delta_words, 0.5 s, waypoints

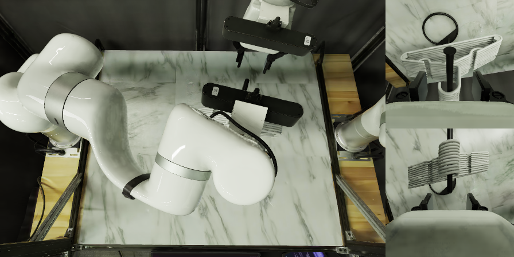R 153 576 376, -9 95 -30, -96 -1 27, 57. L 98 587 179, 12 90 42, -96 0 27, 56. Camera 970, 1 94 34, 100 -1 0

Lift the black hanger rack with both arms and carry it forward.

R left 4 down 47 near 13 tipaway 0 close 1 L right 5 down 43 away 20 tipaway 0 close 1
